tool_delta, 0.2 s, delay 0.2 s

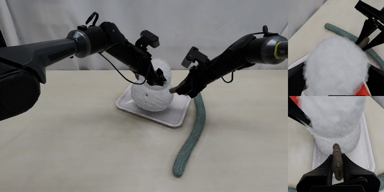R 136 378 469, -58 78 25, 41 1 91, 14. L 48 343 500, 63 71 32, 47 -1 -88, 93. Camera 494, 2 66 75, 100 -3 0

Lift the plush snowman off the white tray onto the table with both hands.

R521500475500500500486 L524501476499500501460
